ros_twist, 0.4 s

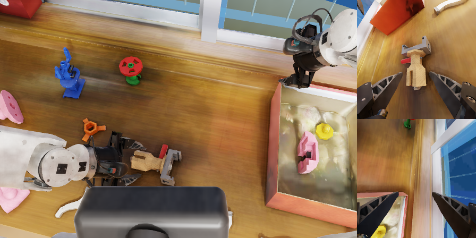R 542 -289 173, 41 29 -87, 91 -14 38, 82. L 325 93 44, 28 -63 -73, -85 19 -49, 67. Camera 0 -25 854, 49 2 -87, 2 -100 -1

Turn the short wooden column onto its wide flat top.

right_twist: {linear: {x: 0.000, y: 0.000, z: 0.000}, angular: {x: 0.00, y: 0.00, z: 0.00}}
right_gripper: {position: 0.082}
left_twist: {linear: {x: 0.008, y: -0.020, z: -0.022}, angular: {x: 0.00, y: 0.00, z: 0.00}}
left_gripper: {position: 0.066}
